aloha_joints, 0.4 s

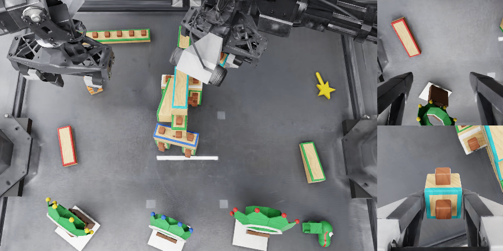R joints -22 15 -10 -1 86 -84, 166 -62 194, -1 -2 -100, 46 89 -2, 31. L joints 20 -12 14 -3 92 -63, 89 196 247, -8 4 -100, -11 -99 -3, 56. Camera -156 -1 806, 29 0 -96, 0 -100 0
[0.353, -0.218, 0.236, -0.058, 1.608, -1.106, 0.99, -0.386, 0.268, -0.178, -0.019, 1.495, -1.471, 0.55]

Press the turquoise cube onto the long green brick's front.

[0.589, 0.163, -0.168, -0.216, 1.766, -0.939, 1.00, -0.134, 0.347, -0.386, -0.022, 1.607, -1.383, 0.00]
